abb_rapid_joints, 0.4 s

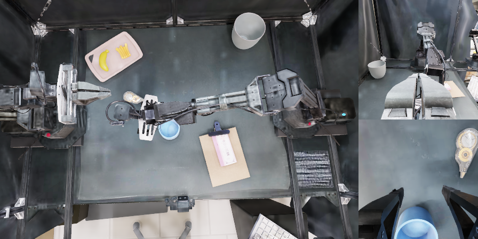R joints 4 39 -26 -8 55 16, -15 133 77, 9 36 -93, 99 -16 4, 56. L joints 4 -63 64 3 -1 -4, 12 192 341, 4 -100 -2, -100 -4 3, 0. Camera -175 12 897, 19 -1 -98, -4 -100 0
T_ROB_R: MoveAbsJ [4.1,39.0,-25.7,-8.4,55.2,15.7], vmax, fine, tool0;
T_ROB_R: g_MoveTo 56.5;
T_ROB_L: MoveAbsJ [3.7,-62.7,64.2,3.4,-0.6,-4.0], vmax, fine, tool0;
T_ROB_L: g_MoveTo 0.0;

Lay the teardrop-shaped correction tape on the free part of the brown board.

T_ROB_R: MoveAbsJ [-1.3,44.2,-33.6,-6.5,53.4,12.7], vmax, fine, tool0;
T_ROB_R: g_MoveTo 61.5;
